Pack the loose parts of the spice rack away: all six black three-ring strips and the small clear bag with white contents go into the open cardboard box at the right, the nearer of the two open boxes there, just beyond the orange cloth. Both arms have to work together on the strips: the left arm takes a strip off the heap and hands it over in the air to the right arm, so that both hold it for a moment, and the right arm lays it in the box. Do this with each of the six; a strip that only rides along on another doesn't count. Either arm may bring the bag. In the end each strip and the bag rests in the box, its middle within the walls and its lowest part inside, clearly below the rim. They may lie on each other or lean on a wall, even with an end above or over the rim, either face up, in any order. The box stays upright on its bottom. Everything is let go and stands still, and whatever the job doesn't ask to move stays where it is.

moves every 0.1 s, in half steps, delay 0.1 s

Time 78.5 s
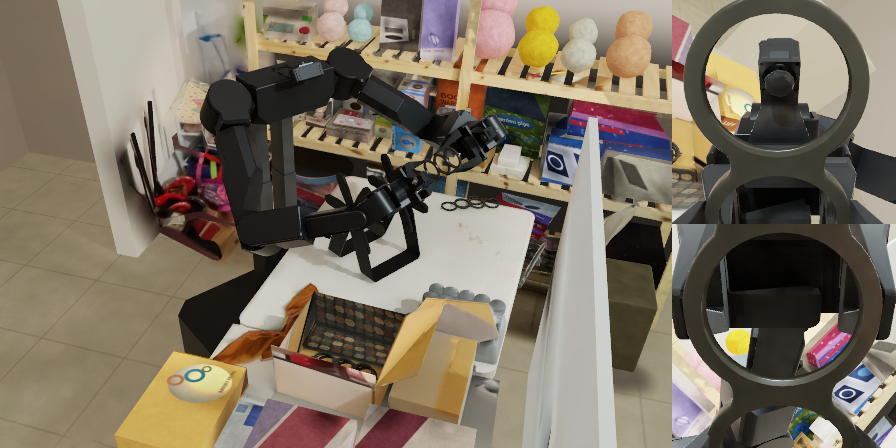C534 R564702611577479560555570454050e452731584 L566693600423521439445430545054e591715701

hold
R497498498 L500500503500502500514
R494498495 L503500505500502500514
R478500480498500503490 L520500520503498500518
R462502468497502508490 L534500534504496501511
R436506442489504517490 L561506565511488499506
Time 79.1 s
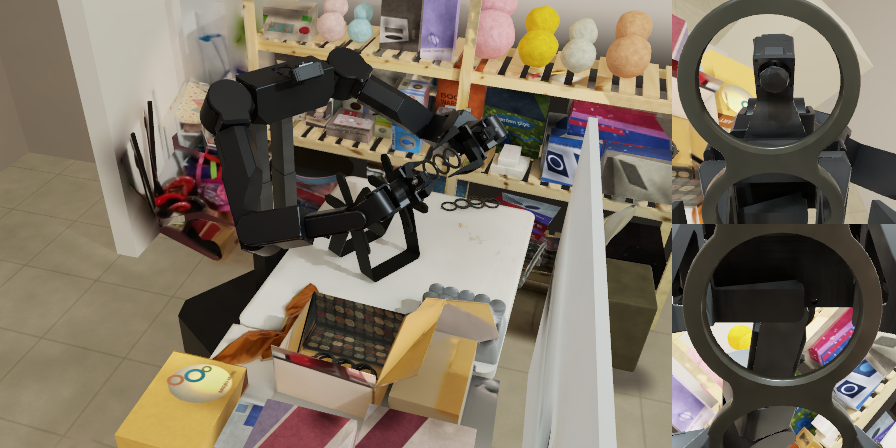C534 R563703610577481561554571455050e450730583 L567693602423521440446429545075e591714704

R419506429484504523490 L575510586517484498500
R408504416475508532490e401458464 L579516610524478496500
R403500416469506537490e403446468 L579522617529470495500
R403500419469506537490 L570534625535468494500
R408510416467508543490 L562540625539466495500
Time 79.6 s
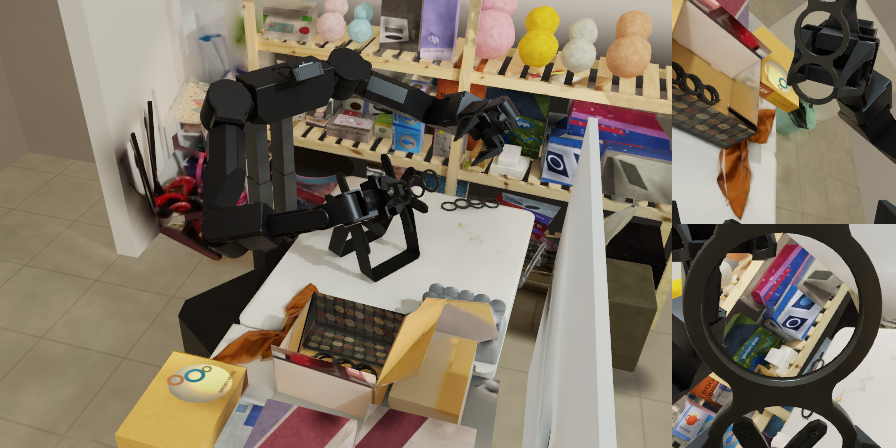C534 R543710593579515559529576442050e431721576 L586699626436535432439422517077e594709729

R412524418466508544490 L555546624539466495500e480460626
R415538424467506545490e441442487 L551548623539468495500e472458617
R418552426469506547490e453450491 L548556621539468495500
R422554424470508545490 L548560624541466494500
R426564422467510548490 L547566625542464495500
